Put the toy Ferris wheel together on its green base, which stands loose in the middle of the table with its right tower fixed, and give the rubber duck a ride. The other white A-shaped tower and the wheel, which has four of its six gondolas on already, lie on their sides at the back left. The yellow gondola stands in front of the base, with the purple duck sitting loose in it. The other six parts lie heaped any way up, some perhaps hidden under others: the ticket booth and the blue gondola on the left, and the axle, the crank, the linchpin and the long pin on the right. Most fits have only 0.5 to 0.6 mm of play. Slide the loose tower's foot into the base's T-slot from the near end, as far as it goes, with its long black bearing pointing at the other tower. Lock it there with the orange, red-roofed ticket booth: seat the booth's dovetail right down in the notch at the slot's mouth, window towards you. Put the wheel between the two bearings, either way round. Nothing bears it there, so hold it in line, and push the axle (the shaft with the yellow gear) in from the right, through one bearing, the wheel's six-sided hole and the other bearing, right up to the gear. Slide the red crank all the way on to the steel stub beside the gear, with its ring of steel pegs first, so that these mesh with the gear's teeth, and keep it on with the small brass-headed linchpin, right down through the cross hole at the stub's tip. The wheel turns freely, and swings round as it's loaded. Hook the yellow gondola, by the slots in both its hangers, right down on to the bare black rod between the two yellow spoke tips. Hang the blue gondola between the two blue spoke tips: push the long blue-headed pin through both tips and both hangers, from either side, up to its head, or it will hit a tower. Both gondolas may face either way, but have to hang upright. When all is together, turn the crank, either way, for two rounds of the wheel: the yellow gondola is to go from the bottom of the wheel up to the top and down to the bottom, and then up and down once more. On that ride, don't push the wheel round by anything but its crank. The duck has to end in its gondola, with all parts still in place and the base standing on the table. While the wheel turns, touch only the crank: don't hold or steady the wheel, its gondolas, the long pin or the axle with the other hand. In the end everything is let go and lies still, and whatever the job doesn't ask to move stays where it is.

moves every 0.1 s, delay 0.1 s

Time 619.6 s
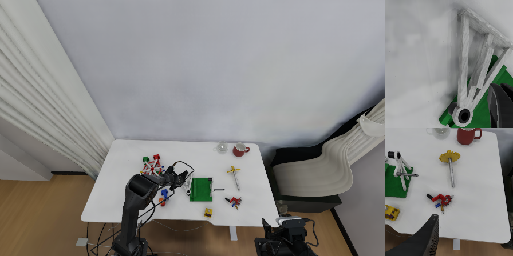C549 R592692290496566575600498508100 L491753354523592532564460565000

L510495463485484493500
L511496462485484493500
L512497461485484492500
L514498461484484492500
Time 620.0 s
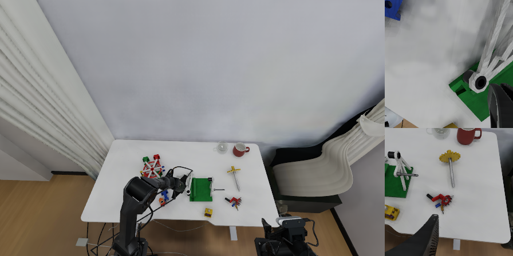C549 R592692290496566575600498508100 L493752341524595520547470583000

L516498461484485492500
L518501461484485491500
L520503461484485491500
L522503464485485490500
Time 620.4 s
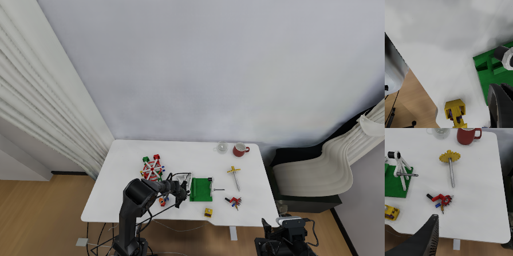C549 R592692290496566575600498508100 L496753329529595508528484595000

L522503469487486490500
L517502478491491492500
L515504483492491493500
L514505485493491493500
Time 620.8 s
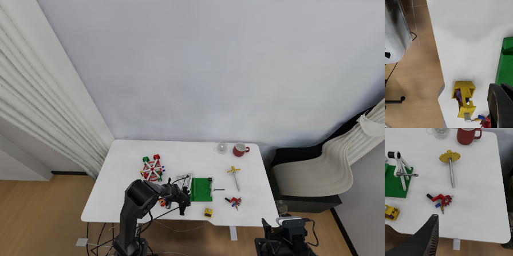C549 R592692290496566575600498508100 L502754320537593501510495599000

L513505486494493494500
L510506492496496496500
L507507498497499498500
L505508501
